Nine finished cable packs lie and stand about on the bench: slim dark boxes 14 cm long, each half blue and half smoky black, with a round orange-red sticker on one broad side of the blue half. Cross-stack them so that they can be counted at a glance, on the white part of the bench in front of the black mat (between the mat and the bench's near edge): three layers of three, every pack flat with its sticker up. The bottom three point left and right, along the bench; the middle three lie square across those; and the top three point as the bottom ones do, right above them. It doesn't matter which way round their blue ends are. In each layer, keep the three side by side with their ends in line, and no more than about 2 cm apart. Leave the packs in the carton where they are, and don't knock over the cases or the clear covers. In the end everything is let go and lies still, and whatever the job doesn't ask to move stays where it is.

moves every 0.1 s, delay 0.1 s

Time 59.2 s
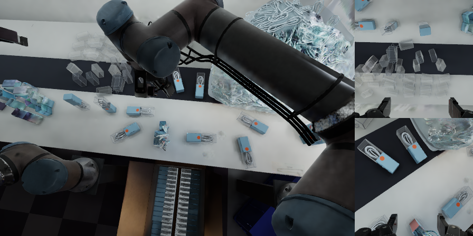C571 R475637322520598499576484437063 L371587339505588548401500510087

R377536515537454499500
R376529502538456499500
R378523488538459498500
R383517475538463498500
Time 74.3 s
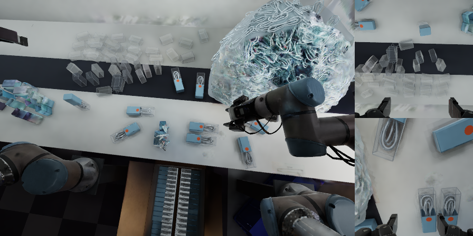C571 R542662302457590508475497403063 L371587339505588548401500510087

R607545495489524472500
R630549487486529466500
R606538486489523472500
R601532481489522473500
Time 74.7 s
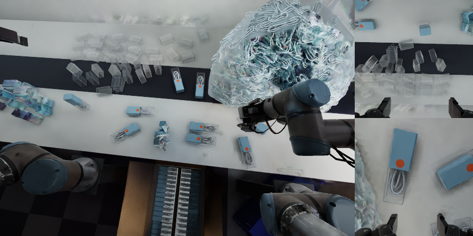C571 R564671302478597507459497409063 L371587339505588548401500510087

R579523481491517479500
R555515485493512485500
R535510489495508491500
R518505493497504495500
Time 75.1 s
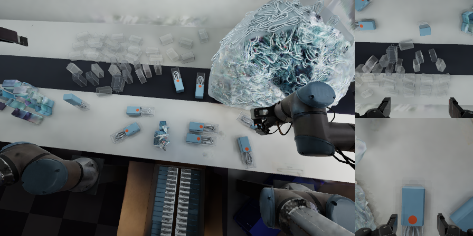C571 R584677298497600502445500417063 L371587339505588548401500510087

R509503495499502498500
R504502497
R502502497
R501501498
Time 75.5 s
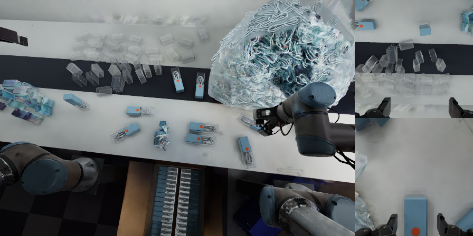C571 R587678297500600500443500418063 L371587339505588548401500510087

R500501499
hold
hold
hold
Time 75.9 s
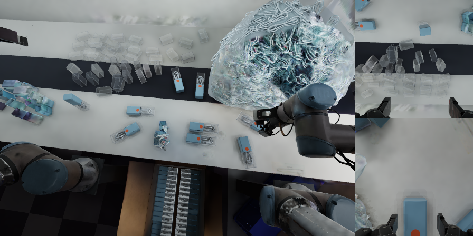C571 R587678297500600500443500418063 L371587339505588548401500510087

hold
R500506502
R500512502500498500500
R501515502
R501519502
R501521501
R501522501
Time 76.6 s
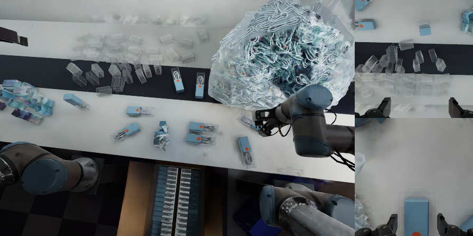C571 R587681297500600501444500417063 L371587339505588548401500510087

R501520500
R500518500
R500512499
R500508499
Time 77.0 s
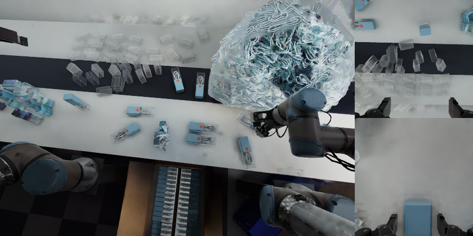C571 R588686297500600501444500417063 L371587339505588548401500510087

R500504499499500500466
R500502500499500500466
R500500500499500500466
hold
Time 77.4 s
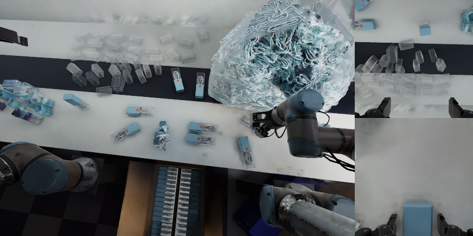C571 R588688297500600500444500417057 L371587339505588548401500510087

R500499501500500500476
R500499500500500500486
R500498500500500500486
R500498500500500500486
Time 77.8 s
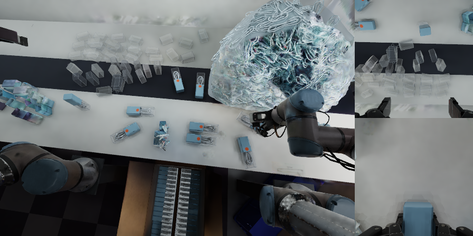C571 R588687297500600500444500417042 L371587339505588548401500510087

R500492500
R500486500
R500474500
R500464500
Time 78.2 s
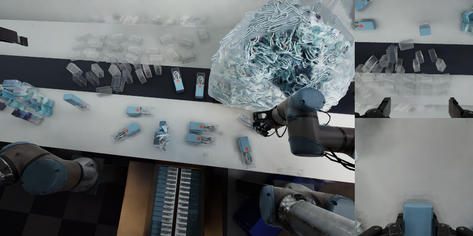C571 R588686297500600499444499417042 L371587339505588548401500510087

R500464500
R500467500
R500476500
R500485500
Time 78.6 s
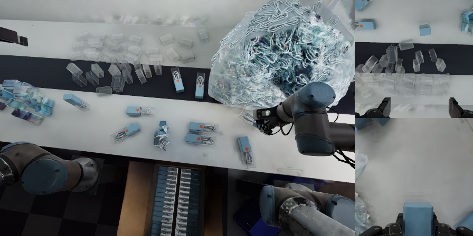C571 R588678297500600499444499417042 L371587339505588548401500510087

R500492500
R500496500
R500498500
hold
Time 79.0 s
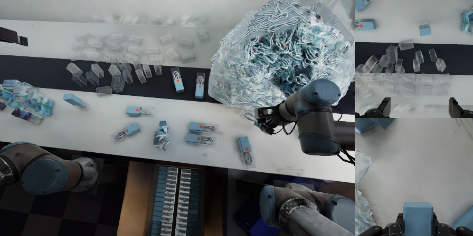C571 R588675297500600499444499417042 L371587339505588548401500510087

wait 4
R496500500500499500490
R484499499500496500490
R465497497500492500490
R444496493500488500490
R422494486500484500490
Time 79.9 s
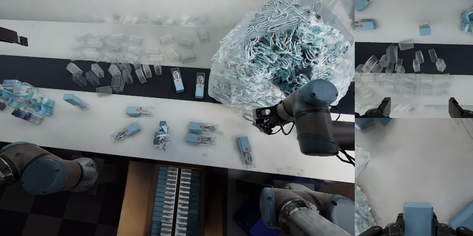C571 R584675297500600500447500415042 L371587339505588548401500510087

R404493476500480500490
R392492464500478500490
R385492452500476500490
R386493440500475500490
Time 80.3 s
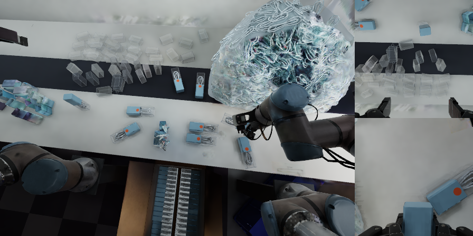C571 R563673292500600500460500408042 L371587339505588548401500510087

R392494433500476500490
R404495430500478500490
R421496435500482500490
R442497448500486500490
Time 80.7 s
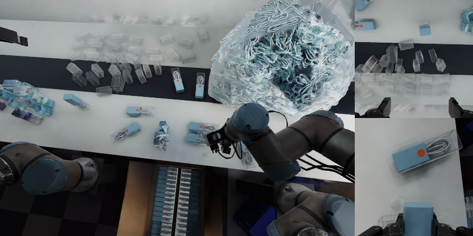C571 R534671276500600500481500402042 L371587339505588548401500510087

R463498464499491500490
R479499479499495500490
R490500489
R495500494
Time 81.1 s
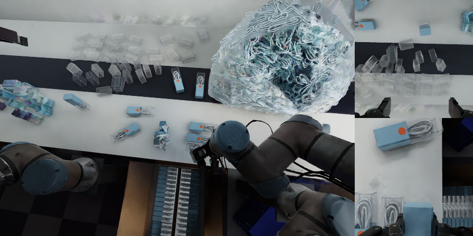C571 R526670268500600500488500401042 L371587339505588548401500510087

R498500497
hold
hold
hold
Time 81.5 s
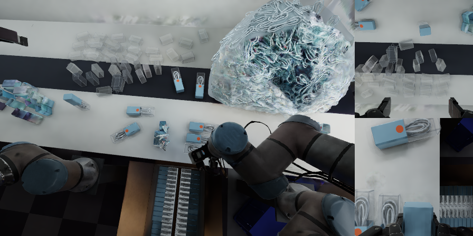C571 R525670267500600500489500401042 L371587339505588548401500510087

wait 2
R500506501
R500512501
R500518501
R501523500
R501524500
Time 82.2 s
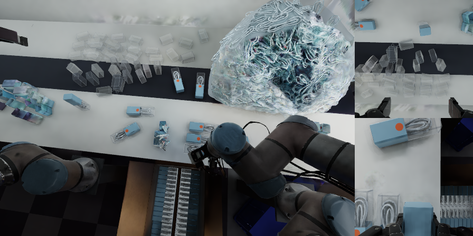C571 R525673267500600500489500401042 L371587339505588548401500510087

R501525501
R501519501
R501520501
R501520502
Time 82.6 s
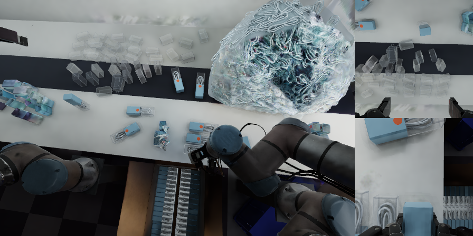C571 R525678267500600500489500401042 L371587339505588548401500510087

R502522502
R502524503
R502520502
R501517502
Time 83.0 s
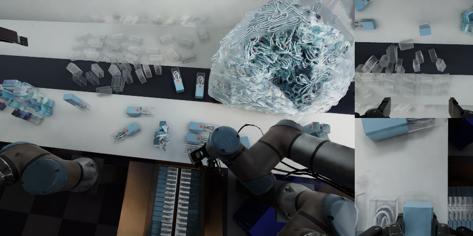C571 R525683268500600500489500401042 L371587339505588548401500510087

R501514502
R501510501
R501506501
R501504498500500500514
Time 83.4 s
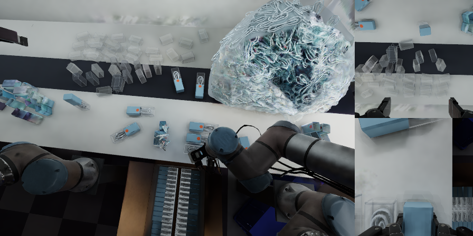C571 R525686268500600500489500401042 L371587339505588548401500510087

R501502495500500500513
R501501494500500500513
R500501494500500500513
R500492496501500500512
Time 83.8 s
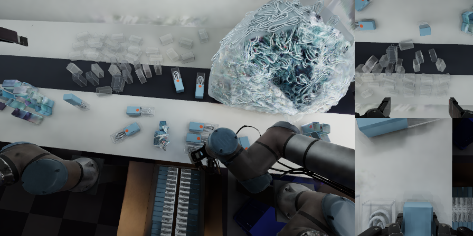C571 R525687267500600499489499401050 L371587339505588548401500510087

R500485498
R501473499
R500463500
R500463500
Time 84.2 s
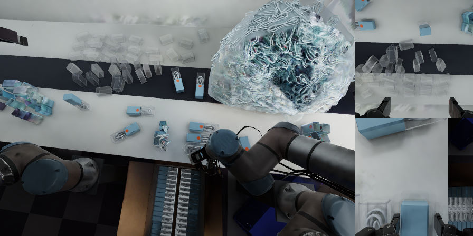C571 R525684267500600500489500401055 L371587339505588548401500510087

R500466500
R500476500
R501484500
R501491500
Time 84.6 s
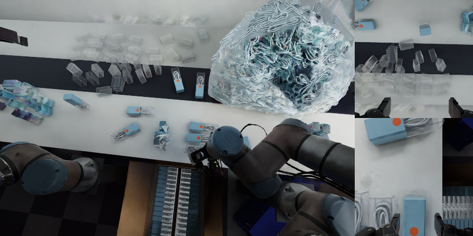C571 R525676266500600500489500401055 L371587339505588548401500510087

R501495501
R500498501
hold
hold
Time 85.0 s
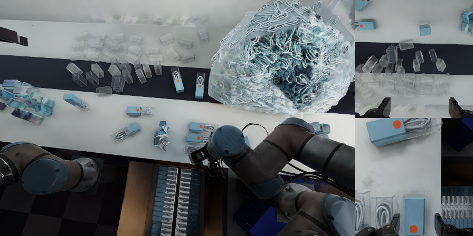C571 R525675266500600500489500401055 L371587339505588548401500510087

hold
R504499502500503500500
R514499505500511500500
R530498510500523500500
R548498513499537500500
R564499515499550500500
R575501514499561500500
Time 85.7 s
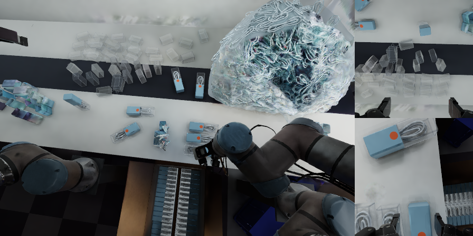C571 R531674269500600501473501404055 L371587339505588548401500510087

R581503510499568500500
R582506504499571500500
R578509499500570500500
R570511495500565500500
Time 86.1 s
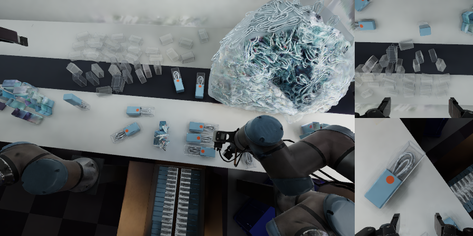C571 R550674272500600500427500431055 L371587339505588548401500510087

R557511492500556500500
R542510492500543500500
R527507494499528500500
R515505495499517500500
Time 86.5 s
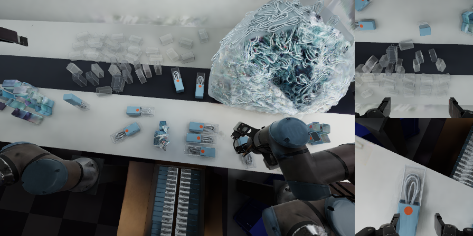C571 R564676271500600501404500473055 L371587339505588548401500510087

R508503497499509500500
R503503498499504500500
R501502498
R501502498
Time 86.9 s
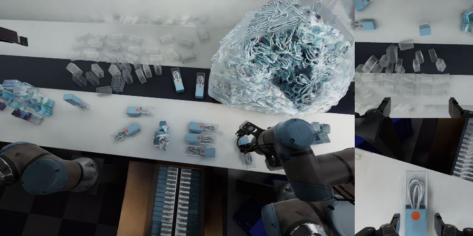C571 R567677271500600500401500483055 L371587339505588548401500510087

R500502498
hold
hold
hold
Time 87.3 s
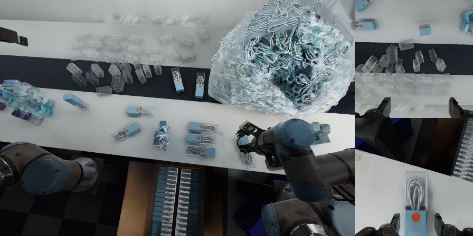C571 R567677270500600500401500484055 L371587339505588548401500510087

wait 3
R500505502501500500507
R501511503501500500507
R502514504501500500507
R502518503500500500507
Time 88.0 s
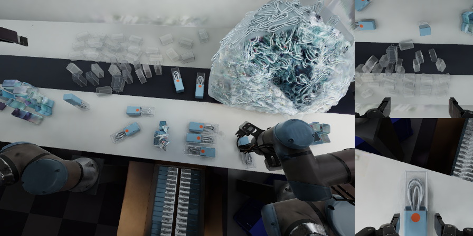C571 R567678271500600500401500484057 L371587339505588548401500510087

R502520502
R501522501
R501521501
R501519501
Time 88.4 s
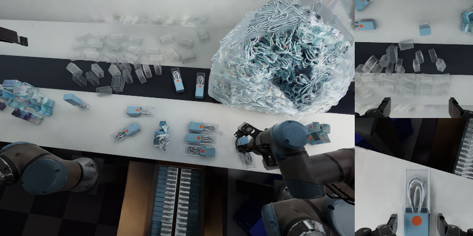C571 R567683271500600500401500483063 L371587339505588548401500510087

R501517500
R501511500
R500507500
R500503500500500500466
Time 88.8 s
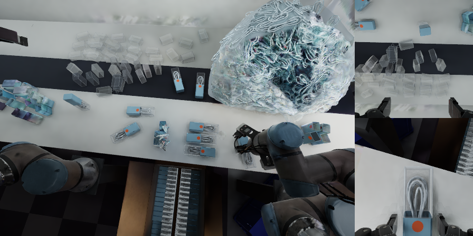C571 R567687271500600500401500483063 L371587339505588548401500510087

R500501500500500500466
R500500500500500500466
hold
R500499500500500500476
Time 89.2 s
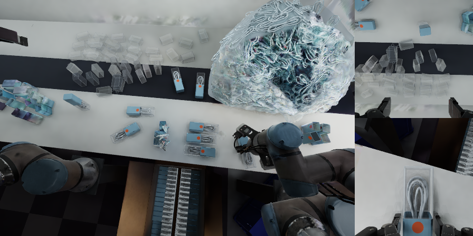C571 R567687271500600500401500483047 L371587339505588548401500510087

R500499500500500500486
R500498500500500500486
R500498500500500500486
R500492500
R500485501
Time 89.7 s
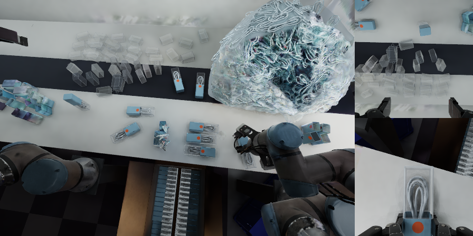C571 R567687271500600500401500483042 L371587339505588548401500510087

R500473501
R500463501
R500463501
R500467501
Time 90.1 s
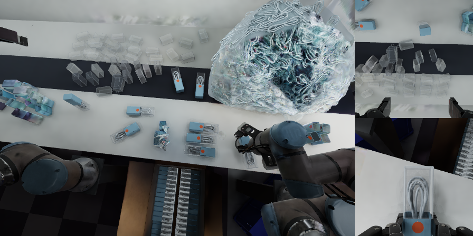C571 R567682271500600500401500483042 L371587339505588548401500510087

R500476501
R500485501
R500491501
R500495501
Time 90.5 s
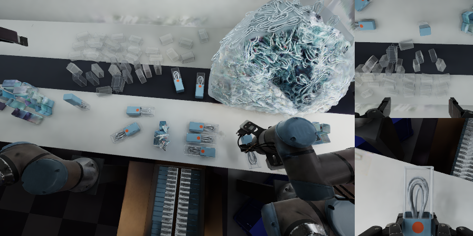C571 R567676271500600500401500483042 L371587339505588548401500510087

R500497501
hold
hold
hold
